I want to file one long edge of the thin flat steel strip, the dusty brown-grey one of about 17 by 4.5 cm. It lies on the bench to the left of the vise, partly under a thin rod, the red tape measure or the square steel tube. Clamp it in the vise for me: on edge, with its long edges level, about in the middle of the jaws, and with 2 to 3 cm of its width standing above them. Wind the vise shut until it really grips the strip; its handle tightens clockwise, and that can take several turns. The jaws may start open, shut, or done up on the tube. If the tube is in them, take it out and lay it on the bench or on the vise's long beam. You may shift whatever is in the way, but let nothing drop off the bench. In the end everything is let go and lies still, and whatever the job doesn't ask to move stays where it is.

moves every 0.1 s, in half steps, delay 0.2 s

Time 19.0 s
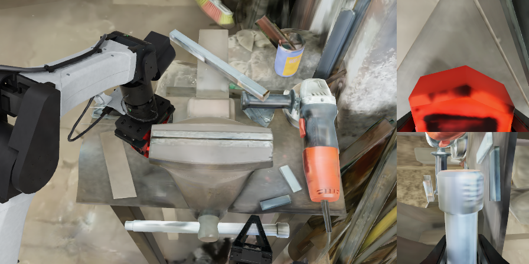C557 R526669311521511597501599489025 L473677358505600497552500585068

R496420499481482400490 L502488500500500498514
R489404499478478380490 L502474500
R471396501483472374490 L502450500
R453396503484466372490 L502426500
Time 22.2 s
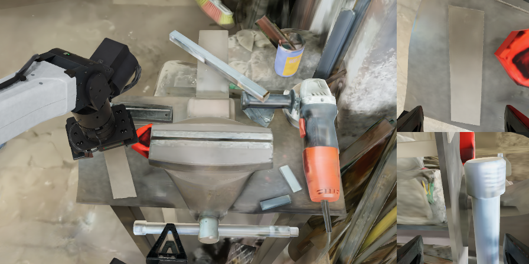C557 R488672304499515599522404515068 L456661344495598517594499534068

R565402496508528704500
R570416499509530706500
R575440502508530704500
R577454503508532704500
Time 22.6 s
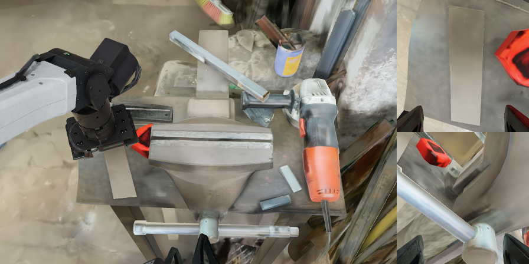C557 R499663300498514599586449509068 L456661344495598517594499534068

R577472501511532706500
R573482502513532707500
R573502502515532709506
R573514502517532708506
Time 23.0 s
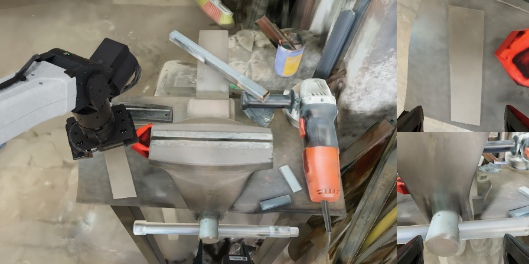C557 R515665299502515599592539492069 L456661344495598517594499534068

R553518505517526665500
R533510510516522622500
R507484513517514584500
R499472511515510558500
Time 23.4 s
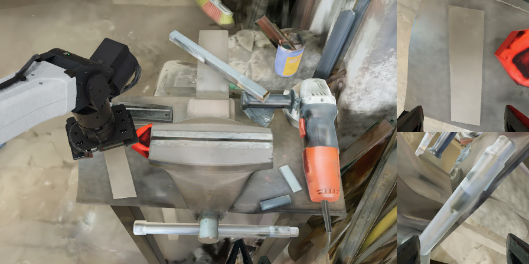C557 R525672299506515599553583484073 L456661344495598517594499534068

R496470507512506540500
R497474505509506529500
R499476504508506523500
R501478504507506521500
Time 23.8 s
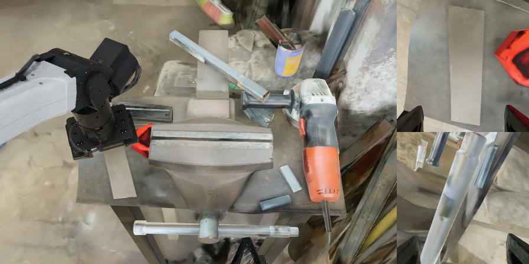C557 R524672300506514599538591485073 L456661344495598517594499534068

R501478504509504518500
R501478504508504515500
R500484502506504509500
R504492501
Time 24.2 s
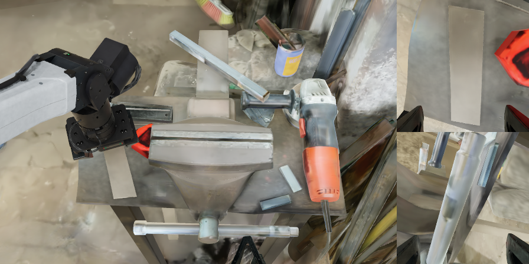C557 R524670300505512599530594487073 L456661344495598517594499534068

R504498501
hold
hold
R502504500
